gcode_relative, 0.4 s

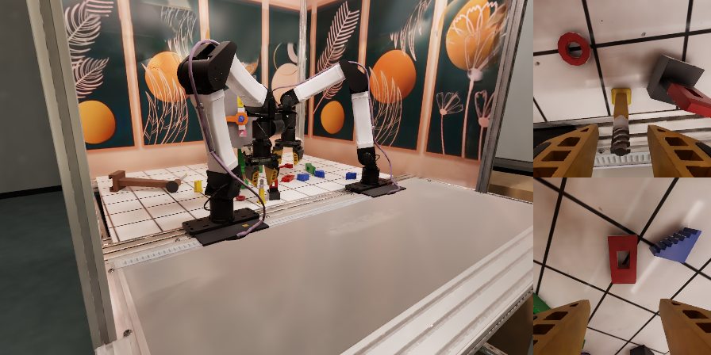R 244 -100 79, 0 1 -100, -86 -50 -1, 59. L 79 128 69, -1 0 -100, -11 -99 0, 40. Camera -667 608 328, 80 -54 -26, -55 -83 0

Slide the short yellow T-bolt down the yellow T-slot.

T1 G91 G1 X0.2 Y-0.1 Z0.4 A0.1 B-0.2 C0.0 S59.6
T2 G91 G1 X1.0 Y-0.6 Z-0.2 A-0.2 B-0.1 C-0.1 S3.8
